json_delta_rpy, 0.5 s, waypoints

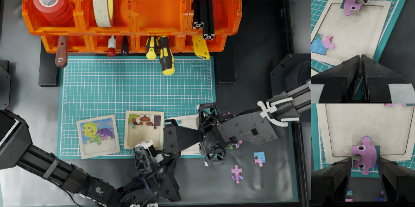R -130 -170 34, 6 -1 -100, 99 11 6, 28. L -181 -83 19, 50 -69 -52, -86 -42 -28, 0. Camera -186 -10 790, 19 -3 -98, -2 -100 3

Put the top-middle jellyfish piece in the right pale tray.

{"right": {"position": {"x": 18.8, "y": 25.1, "z": -3.6}, "rotation": {"roll": 0.9, "pitch": -0.3, "yaw": -2.1}, "grip": 0.43}, "left": {"position": {"x": 0.1, "y": 1.9, "z": -5.6}, "rotation": {"roll": 0.9, "pitch": 0.4, "yaw": 0.0}}}
